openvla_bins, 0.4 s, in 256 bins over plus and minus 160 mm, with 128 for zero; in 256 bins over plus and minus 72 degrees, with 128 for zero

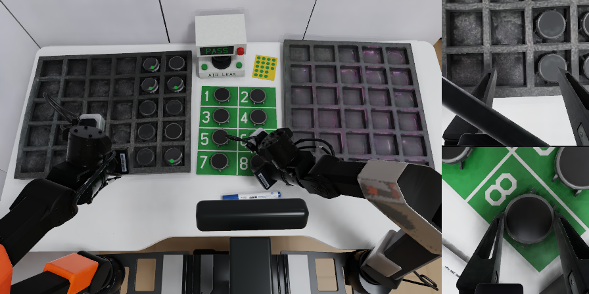R 101 41 805, -36 -7 93, 73 -64 24, 46. L -242 5 714, 1 -33 94, 100 -1 -2, 59. Camera 790, -2 -35 -94

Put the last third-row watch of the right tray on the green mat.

128 128 127 128 128 128 141 128 128 128 128 128 128 151
